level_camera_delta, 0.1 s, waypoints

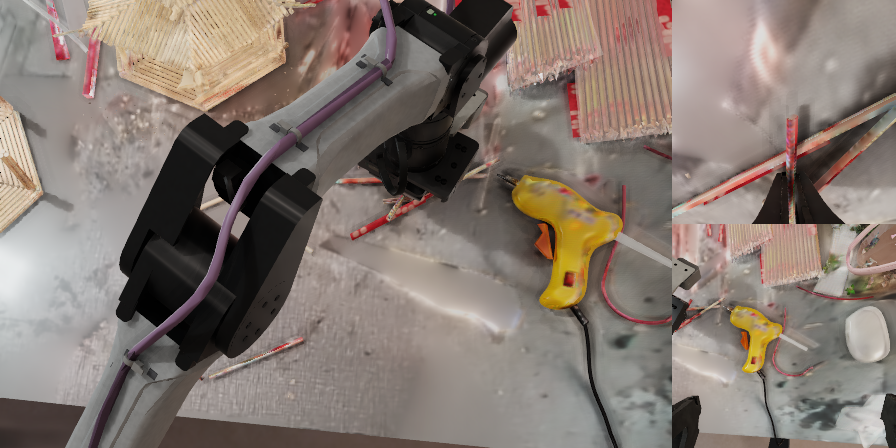R 275 560 258, -1 89 45, 100 3 -4, 90. L 49 849 359, -2 100 -4, 85 0 -52, 4. Camera 867, -3 94 35, 100 3 0

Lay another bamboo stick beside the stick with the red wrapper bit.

R500500500 L499488500500499500496
